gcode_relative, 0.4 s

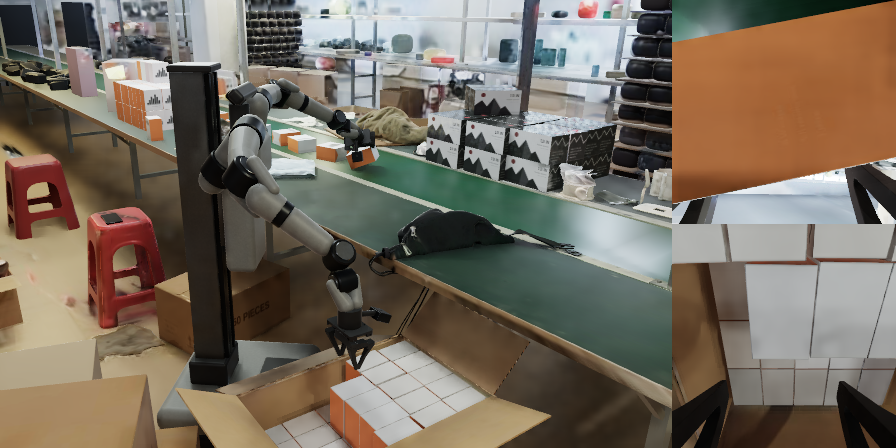R 353 -483 313, -1 -2 -100, 63 -77 1, 68. L 304 742 547, 23 75 -61, -97 14 -19, 81. Camera 455 -1688 1092, -10 93 -34, 99 11 0

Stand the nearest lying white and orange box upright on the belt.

T1 G91 G1 X0.0 Y0.0 Z0.0 A0.0 B0.0 C0.0 S68.1
T2 G91 G1 X-28.7 Y5.8 Z8.8 A-1.7 B-15.9 C0.2 S77.0
